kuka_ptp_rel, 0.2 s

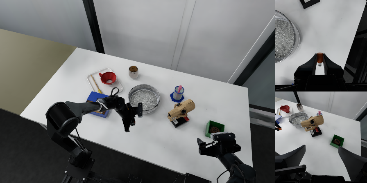R joints -36 48 -29 52 60 -82, 224 -277 209, 69 30 -66, 40 -92 1, 99. L joints -26 91 -48 -25 40 63, 246 106 84, 8 -31 -95, -95 -31 2, 17. Camera -109 -50 928, 55 19 -82, 33 -95 -1

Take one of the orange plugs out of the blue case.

R: GRIP(99.6)
L: PTP_REL {A1 -2.31, A2 2.70, A3 -1.66, A4 -0.98, A5 -0.34, A6 3.07}
L: GRIP(3.3)
